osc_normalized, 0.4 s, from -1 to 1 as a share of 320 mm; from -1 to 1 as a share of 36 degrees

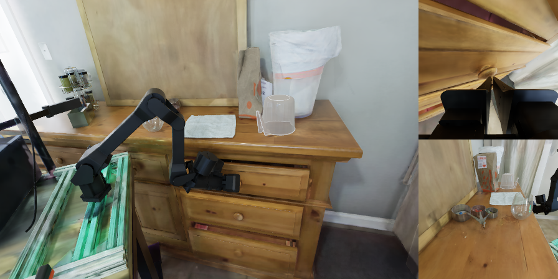R 201 -408 -174, 55 -65 -53, -51 -76 41, 2. Camera -422 -465 351, 87 18 -46, 16 -98 -10

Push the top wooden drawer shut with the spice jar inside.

[0.022, -0.003, -0.002, -0.030, -0.030, -0.014, 0.93]
